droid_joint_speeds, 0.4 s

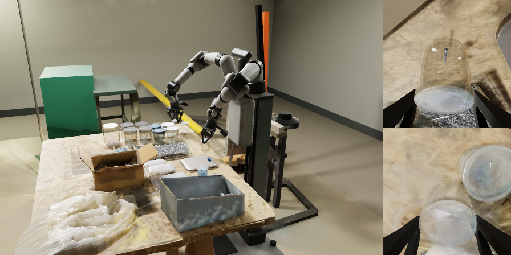R joints -68 80 -86 -103 -116 -59 14, 266 -390 88, -9 -4 -100, -41 91 0, 54. L joints -85 40 -113 -133 -71 -13 -47, 208 -5 81, 24 -20 -95, 58 81 -2, 55. Camera 917 1698 831, -32 -88 -34, -94 34 0

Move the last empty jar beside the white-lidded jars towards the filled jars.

[-0.47, 0.24, 0.06, -0.24, 1.15, -0.54, -0.79, 0.52, -0.37, 0.47, 0.20, -0.38, 0.71, 0.15, -0.30, 0.50]
